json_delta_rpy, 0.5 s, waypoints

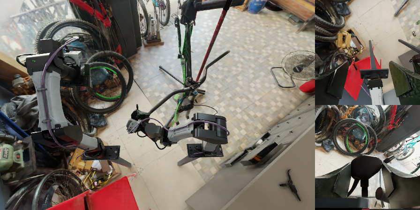R 181 102 1150, 67 73 -13, 64 -48 60, 62. L 277 350 1324, 46 -2 -89, -3 -100 1, 87. Camera -138 -6 1908, 45 -3 -89, -3 -100 1

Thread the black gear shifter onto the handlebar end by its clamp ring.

{"right": {"position": {"x": 3.1, "y": -4.7, "z": 8.0}, "rotation": {"roll": 0.2, "pitch": 1.0, "yaw": -2.7}, "grip": 0.25}, "left": {"position": {"x": -0.1, "y": -0.1, "z": 0.1}}}
